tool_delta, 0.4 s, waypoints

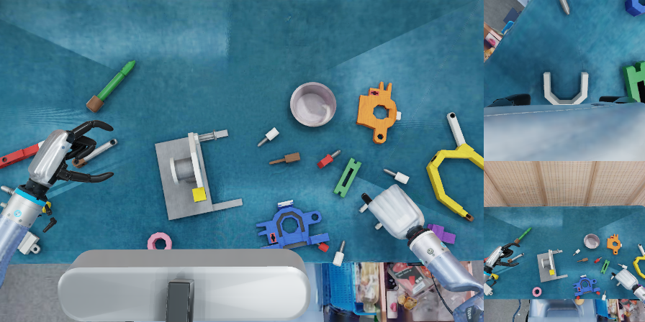R 323 1101 62, -7 99 -7, -68 0 74, 81, tips -22 77 135, -34 141 146, -35 76 91, -47 74 74, -61 70 60. L -254 882 163, 98 17 3, 1 -27 96, 77, tips 14 80 136, 30 141 150, 31 83 91, 43 84 73, 56 79 58. Camera 1152, 0 99 16, 100 0 0

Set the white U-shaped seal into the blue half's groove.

R500501530500500500506i500500500 L500500500500500500506t500501500i500499500
